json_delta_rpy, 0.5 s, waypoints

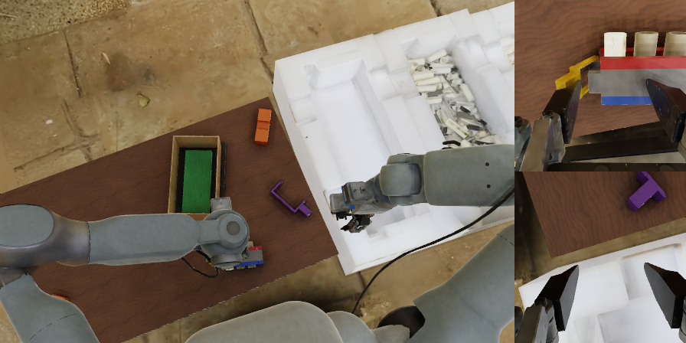R 289 -279 256, 5 25 -97, 99 -17 0, 58. L 279 16 225, 0 4 -100, -17 -98 -4, 56. Camera 98 -5 1447, 29 -9 -95, -29 -96 0

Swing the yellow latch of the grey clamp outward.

{"right": {"position": {"x": 0.1, "y": 0.1, "z": 0.1}, "rotation": {"roll": 0.0, "pitch": 0.1, "yaw": 0.1}}, "left": {"position": {"x": 0.5, "y": 7.7, "z": 5.4}, "rotation": {"roll": -10.3, "pitch": 1.8, "yaw": 0.0}}}
